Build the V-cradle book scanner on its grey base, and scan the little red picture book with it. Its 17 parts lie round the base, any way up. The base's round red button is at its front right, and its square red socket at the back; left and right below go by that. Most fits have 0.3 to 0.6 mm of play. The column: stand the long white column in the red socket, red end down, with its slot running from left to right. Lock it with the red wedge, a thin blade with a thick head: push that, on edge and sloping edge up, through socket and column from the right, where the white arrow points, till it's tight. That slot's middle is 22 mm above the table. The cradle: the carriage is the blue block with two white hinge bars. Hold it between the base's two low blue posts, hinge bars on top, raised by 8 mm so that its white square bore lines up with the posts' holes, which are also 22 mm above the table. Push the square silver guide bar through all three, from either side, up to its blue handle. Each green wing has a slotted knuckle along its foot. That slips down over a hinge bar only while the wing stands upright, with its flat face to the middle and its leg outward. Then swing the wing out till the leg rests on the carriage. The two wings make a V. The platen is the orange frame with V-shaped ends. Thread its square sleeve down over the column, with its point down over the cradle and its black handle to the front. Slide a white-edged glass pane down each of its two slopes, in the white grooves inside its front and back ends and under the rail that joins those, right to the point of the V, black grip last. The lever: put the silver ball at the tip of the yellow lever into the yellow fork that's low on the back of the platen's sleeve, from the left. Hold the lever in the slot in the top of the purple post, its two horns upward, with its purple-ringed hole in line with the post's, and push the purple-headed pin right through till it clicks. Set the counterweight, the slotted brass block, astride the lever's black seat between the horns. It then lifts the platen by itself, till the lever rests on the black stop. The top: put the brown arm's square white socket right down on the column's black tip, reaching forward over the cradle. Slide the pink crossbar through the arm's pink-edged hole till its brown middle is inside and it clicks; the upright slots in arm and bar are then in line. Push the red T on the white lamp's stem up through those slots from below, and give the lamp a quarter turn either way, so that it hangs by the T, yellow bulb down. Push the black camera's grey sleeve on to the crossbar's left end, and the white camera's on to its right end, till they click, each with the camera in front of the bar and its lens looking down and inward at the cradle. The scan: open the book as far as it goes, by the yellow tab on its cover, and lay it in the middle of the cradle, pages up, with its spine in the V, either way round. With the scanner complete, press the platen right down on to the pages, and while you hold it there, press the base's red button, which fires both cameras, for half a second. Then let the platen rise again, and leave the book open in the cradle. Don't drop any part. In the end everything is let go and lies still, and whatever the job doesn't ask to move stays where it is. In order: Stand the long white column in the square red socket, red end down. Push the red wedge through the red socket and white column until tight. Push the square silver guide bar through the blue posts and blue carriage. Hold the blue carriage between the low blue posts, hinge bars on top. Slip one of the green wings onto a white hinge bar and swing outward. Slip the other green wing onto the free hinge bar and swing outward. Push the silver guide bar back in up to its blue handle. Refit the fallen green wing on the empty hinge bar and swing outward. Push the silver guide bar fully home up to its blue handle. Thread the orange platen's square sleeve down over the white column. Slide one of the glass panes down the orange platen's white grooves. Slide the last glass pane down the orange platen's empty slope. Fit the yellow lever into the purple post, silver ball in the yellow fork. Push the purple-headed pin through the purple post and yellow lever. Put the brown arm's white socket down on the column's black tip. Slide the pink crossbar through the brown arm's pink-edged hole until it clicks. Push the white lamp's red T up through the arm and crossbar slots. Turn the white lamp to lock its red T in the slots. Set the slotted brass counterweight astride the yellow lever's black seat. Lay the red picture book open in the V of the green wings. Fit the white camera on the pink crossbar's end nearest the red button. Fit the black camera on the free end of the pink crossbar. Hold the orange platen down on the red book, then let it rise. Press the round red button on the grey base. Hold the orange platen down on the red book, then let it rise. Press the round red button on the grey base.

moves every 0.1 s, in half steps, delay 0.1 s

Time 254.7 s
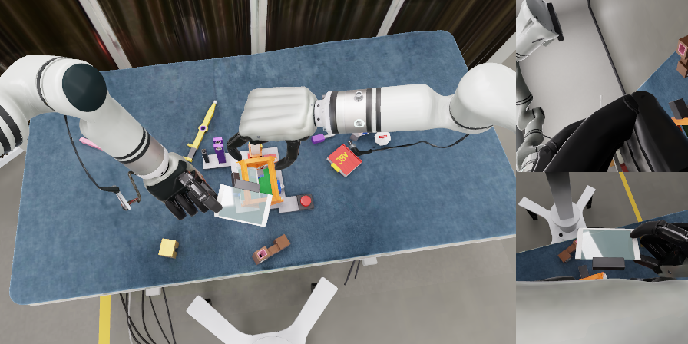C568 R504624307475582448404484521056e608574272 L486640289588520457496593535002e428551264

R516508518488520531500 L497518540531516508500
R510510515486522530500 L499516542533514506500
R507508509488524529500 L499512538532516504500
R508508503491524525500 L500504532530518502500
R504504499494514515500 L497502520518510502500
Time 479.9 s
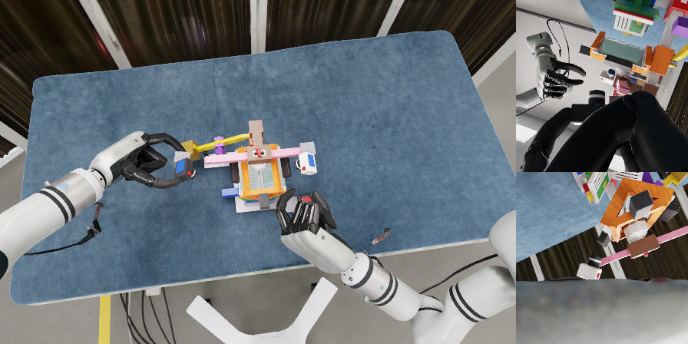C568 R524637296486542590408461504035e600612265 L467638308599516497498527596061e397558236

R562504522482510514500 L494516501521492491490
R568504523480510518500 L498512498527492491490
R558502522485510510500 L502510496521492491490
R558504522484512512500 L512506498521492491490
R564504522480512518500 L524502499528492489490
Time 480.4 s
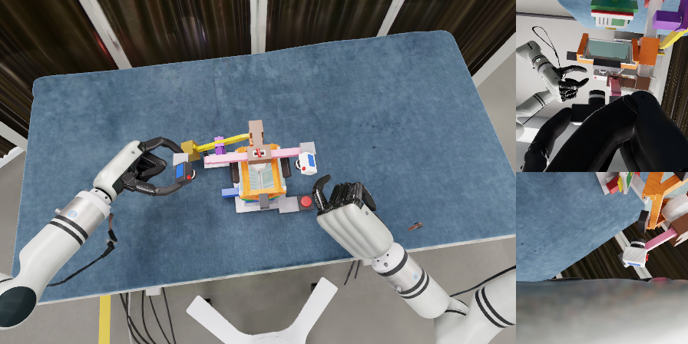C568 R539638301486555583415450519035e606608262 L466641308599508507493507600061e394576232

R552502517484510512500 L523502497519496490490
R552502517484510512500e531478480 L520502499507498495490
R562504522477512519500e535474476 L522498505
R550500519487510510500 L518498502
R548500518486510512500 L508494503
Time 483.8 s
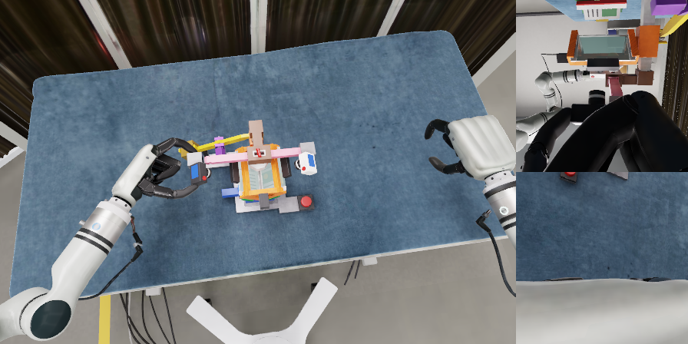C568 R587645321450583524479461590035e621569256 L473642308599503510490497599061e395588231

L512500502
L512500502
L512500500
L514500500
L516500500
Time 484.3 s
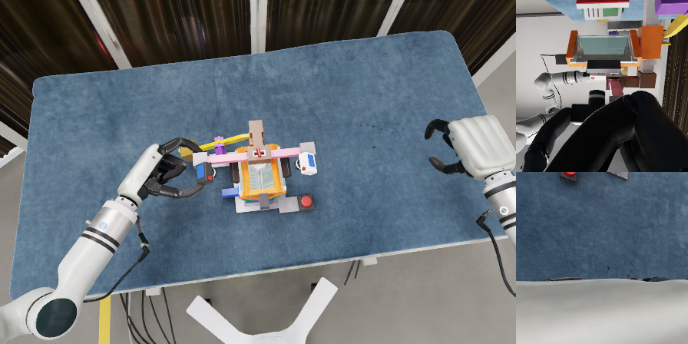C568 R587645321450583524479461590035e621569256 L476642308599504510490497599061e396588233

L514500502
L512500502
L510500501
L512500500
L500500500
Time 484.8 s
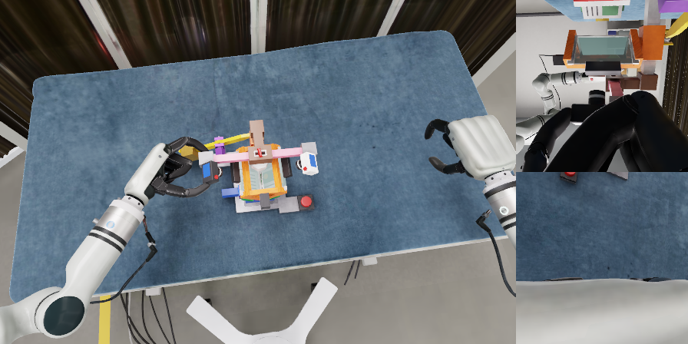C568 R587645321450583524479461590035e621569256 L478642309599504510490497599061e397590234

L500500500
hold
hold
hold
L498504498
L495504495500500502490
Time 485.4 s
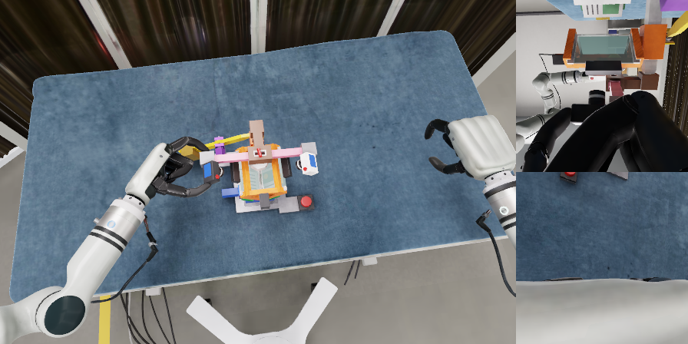C568 R587645321450583524479461590035e621569256 L478642309599503510490497599061e397590234

L502502496
L510498499
L510498499
L508498499
L508498501502500498490
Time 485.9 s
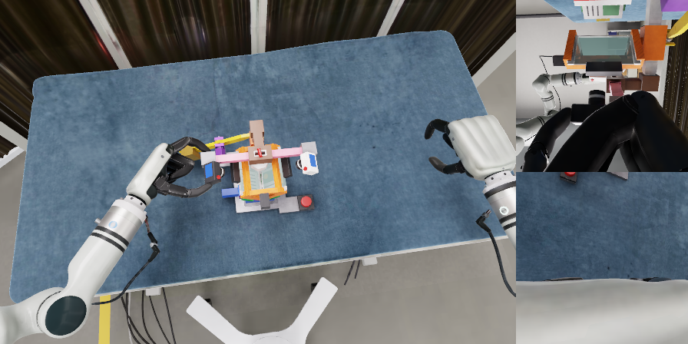C568 R587645321450583524479461590035e621569256 L479642309599505510490497599061e397590234

L508498501
L506500501
hold
hold
hold
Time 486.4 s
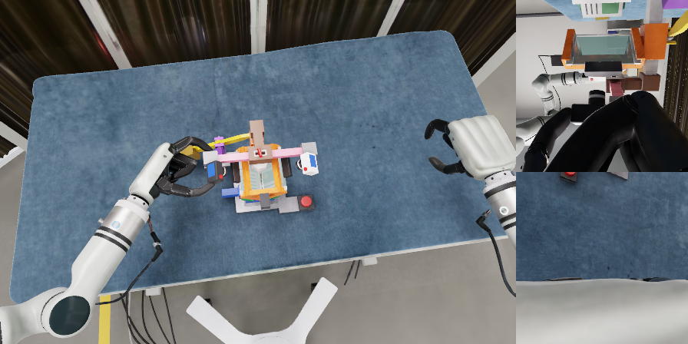C568 R587645321450583524479461590035e621569256 L480642309599504510490496599061e397591235

hold
L502500498500500500526
L502500498500500500526
L500500500498500500519
L500500500498500500506
hold
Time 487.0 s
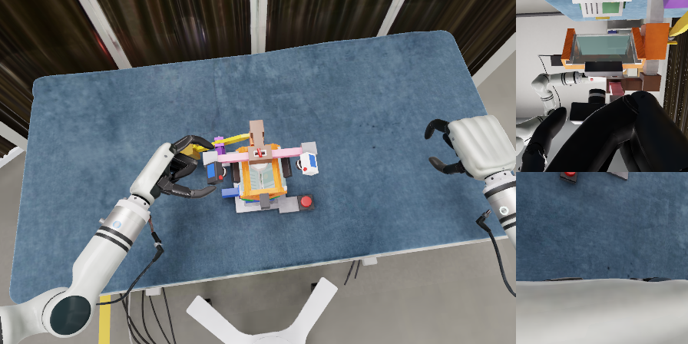C568 R587645321450583524479461590035e621569256 L480642309599504510490497599073e397591235

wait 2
L484504496
L471506494
L472510494499500504500
L478504495
L480500497
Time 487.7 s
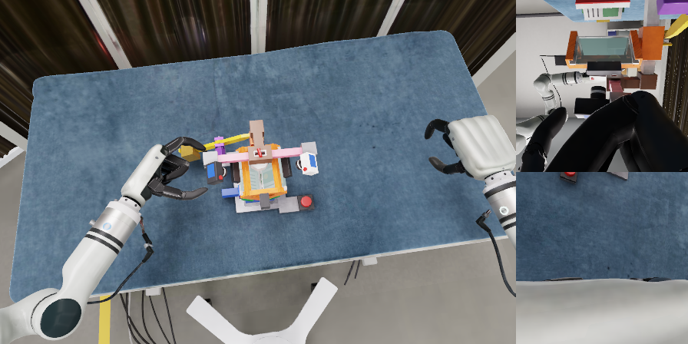C568 R587645321450583524479461590035e621569256 L476642308599504510490497599073e396589233

L482500500
L484500498
L484500498
L484500498
L484500498500500500500
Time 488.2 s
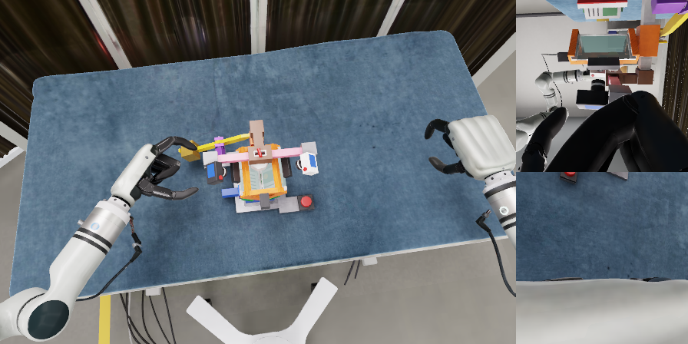C568 R587645321450583524479461590035e621569256 L472641308599504510490497599073e395586231

L490502499
L494504497
hold
hold
hold
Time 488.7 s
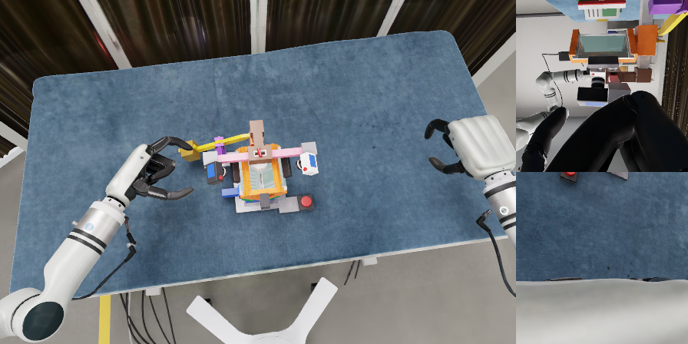C568 R587645321450583524479461590036e621570256 L470641308599504510490497599073e394584231

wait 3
R476512495504498501460 L478496501499510508460
R455526490508496503460 L454490500496520518460
R440540484502496502492 L457488506499522526460
R440544484497496496500 L477486505499522524466
R440538484496494498500 L488486502498522518482
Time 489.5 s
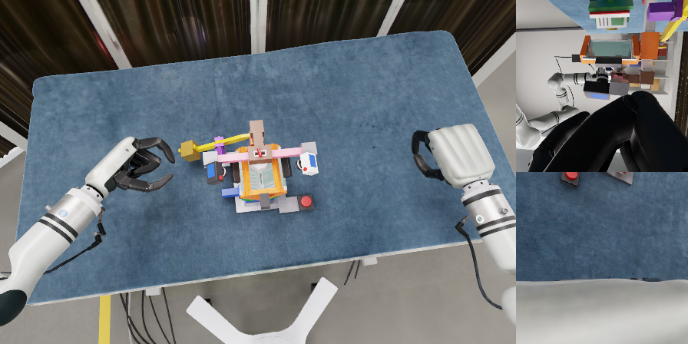C568 R579651319451584525476459588000e620578258 L464639308599514498502500600011e394573232

R438536484492492497500 L492486503501520520500
R440540484487492492500 L500488502503520521500
R436540484485490492500 L504484502502520518500
R434538483483490492500 L506486499501520520500
R432536483483488492500 L512484500503518521500
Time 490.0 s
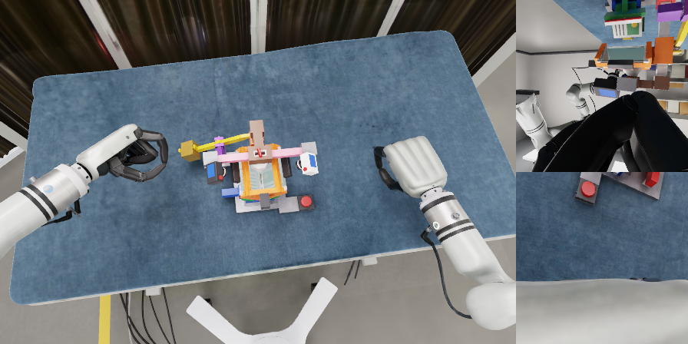C568 R565661315457589514467470590000e615585264 L463635308594529480520502598000e397560237

R430534483483488494500 L512486500504518519500
R432534481480486495500 L517488496504518519500
R430532481480484497500 L517490496507518521500
R434532483482484496500 L521488495508518519500
R432532481482484500500 L521490493506516519500
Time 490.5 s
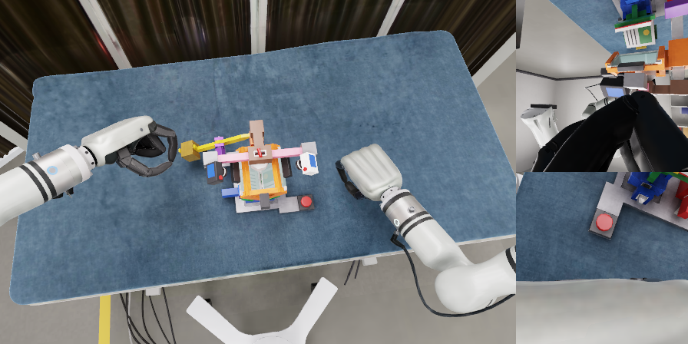C568 R549670311462592494456488589000e607586272 L467632308583546468535503594000e402550241

R432530481483482504500 L523490493506516519500
R436530484483482504500 L523490493508516519500
R443538487483480508500 L527490491511518524500
R445546487482478512500 L534490488511520528500
R475532493491486505500 L540488487511520528500
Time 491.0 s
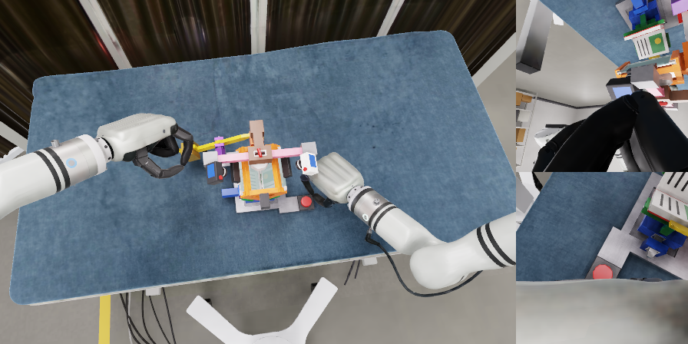C568 R532679307460587473442499582000e600586278 L472631305566564460548506588000e406543242

R492512497 L540490487512520530500
L540494485512518530500
L540496485511518528500
L541500481507514527500
L538504485512518532500e510524534
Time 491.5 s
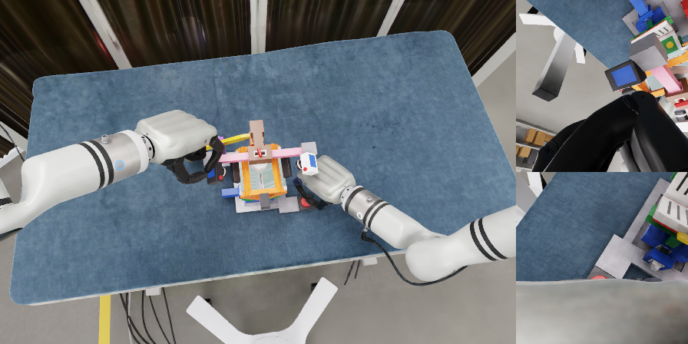C568 R530682306460586469439500579000e599587278 L482629301539582458560512579000e408542243

L538506485514522532500
L539506483510520532500
L539510483508520531500
L537516481508520531500
L533522480506520533500
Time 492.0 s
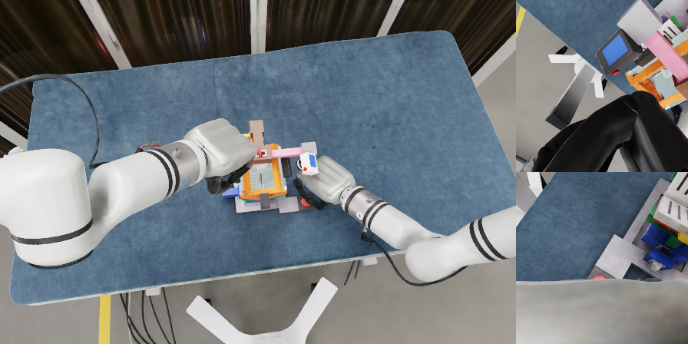C568 R530682306460586469439500579000e599588278 L491632297506592462567524570000e418544254

L533524482506522533500
L526530485504522531500
L522534485502520531500
L513522490500512518500
L509520493498512514500
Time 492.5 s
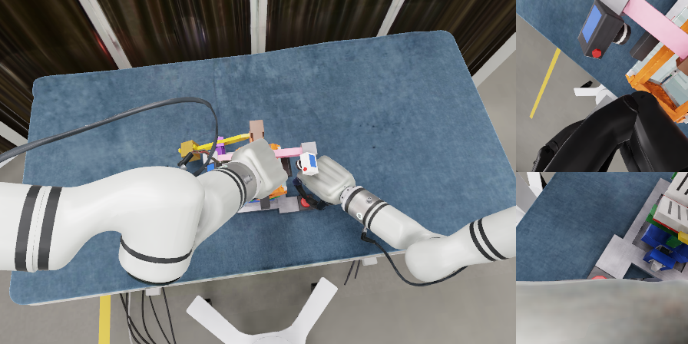C568 R530682306460586469439500579000e599588278 L497638293475591468570540559000e436543264

L502524498500510516500
L505524493500510516500
L502518496500510514500
L502510498499506506500
L502510496
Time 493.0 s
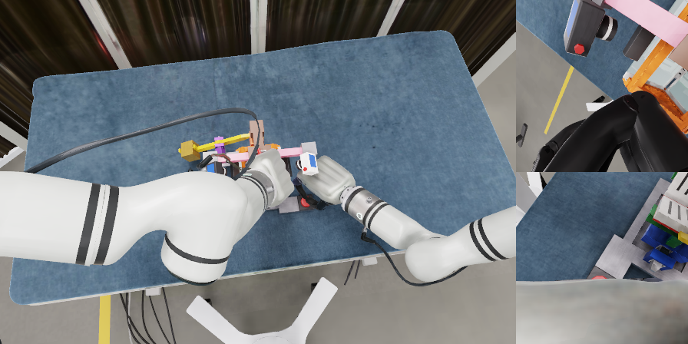C568 R530682306460586469439500579000e599588278 L498643293461587471569549553000e444545267

L502514498
L500516498
L500516498
L502510498
L502504498
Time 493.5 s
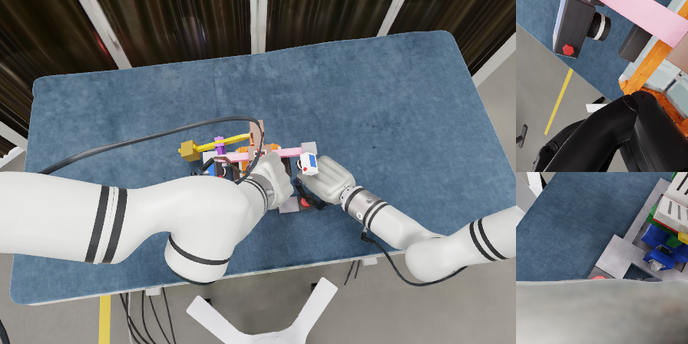C568 R530682306460586469439500579000e599588278 L498646293460587471569549553000e445547268

hold
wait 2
L502506498
L500510498500498502500
L498512500
L498510500
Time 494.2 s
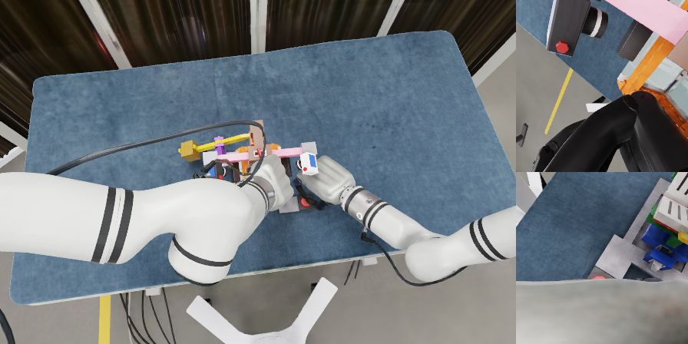C568 R530682306460586469439500579000e599588278 L498647293460587470569550553000e446548268

L498510500
L498510500
L498510498
L498510498
L496510498
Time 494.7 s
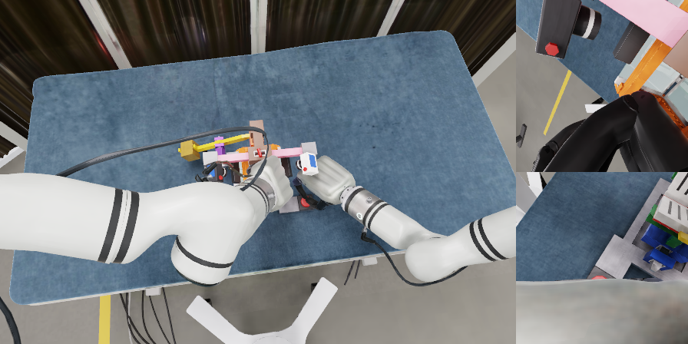C568 R530682306460586469439500579000e599588278 L498649293460587471569549553000e446550269

L496510498
L498512498
L498516498
L498514500
L498514500
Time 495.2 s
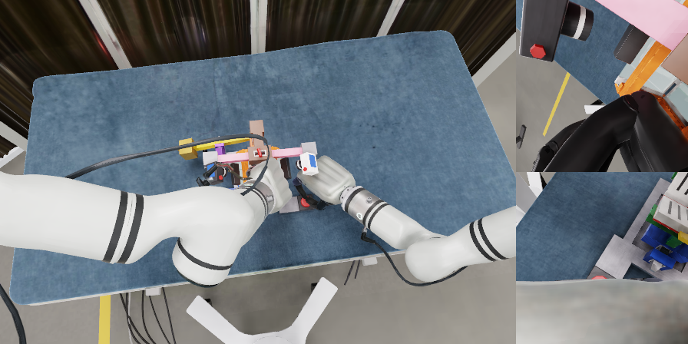C568 R530682306460586469439500579000e599588278 L498652293460587471569549553000e446552270

L500514498
L500512498
L498512498
L498514500
L498514500
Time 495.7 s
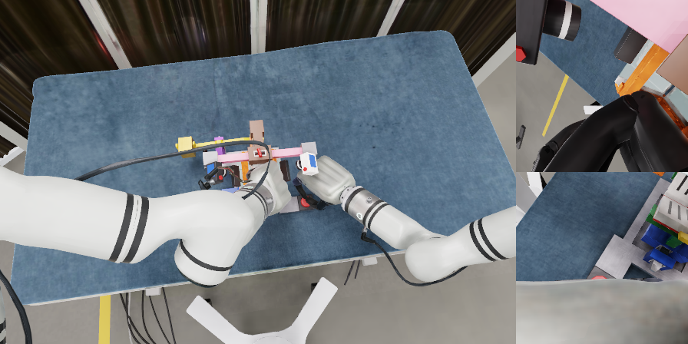C568 R530682306460586469439500579000e599588278 L497655293460587471569550553000e447554271

L500514498
L500514498
L498512498
L498514500
L500516500
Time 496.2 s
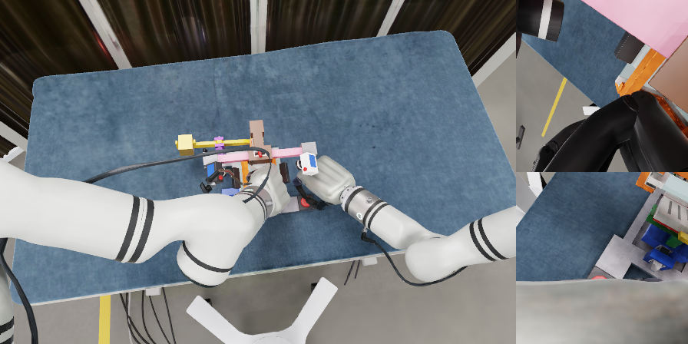C568 R530682306460586469439500579000e599588278 L497658293460587471569550553000e447557271

L500512498
L500512498
L498516498
L498514498
L500512498
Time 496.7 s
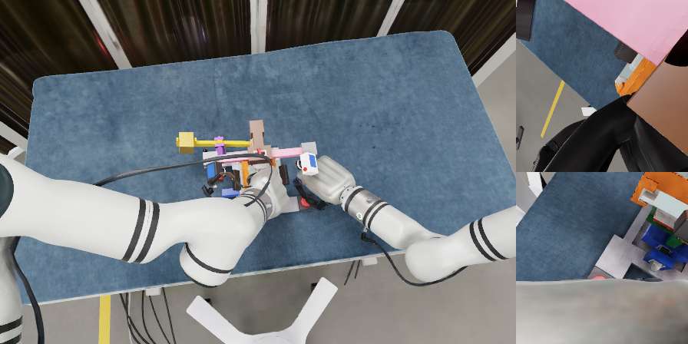C568 R530682306460586469439500579000e599588278 L497661293460587471569550553000e448560272

L502514498
L500514498
L500508498
L500500500
hold
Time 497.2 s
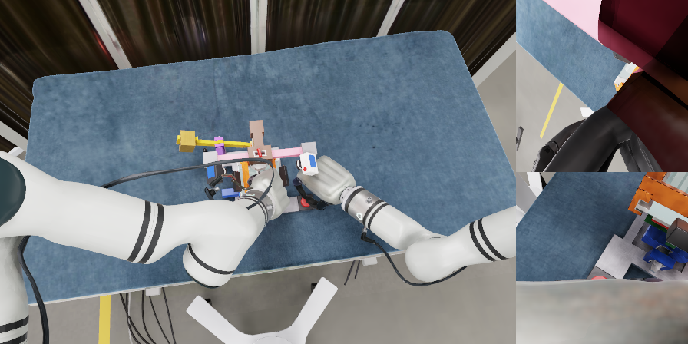C568 R530682306460586469439500579000e599588278 L498663293460587471569550553000e448562272

hold
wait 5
L500500500
L500498500
hold
hold
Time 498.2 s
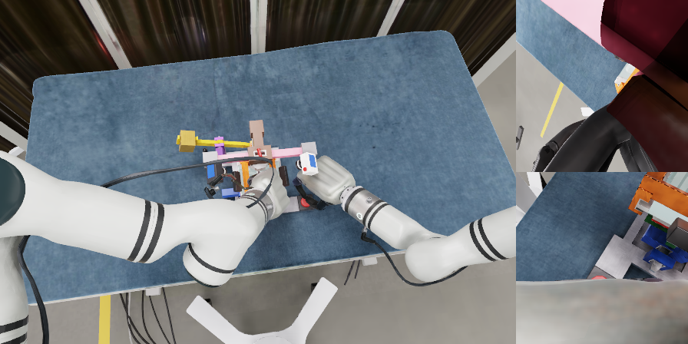C568 R530682306460586469439500579000e599588278 L498663293460587470569550553000e448561272

L500500500
hold
L500502500
hold
L500502500
hold
L500504500
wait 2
L500500500
R502506500 L500498500
R504512499498500498500 L500496500
R504516497
R502514496 L500500500
R498512498 L500502500
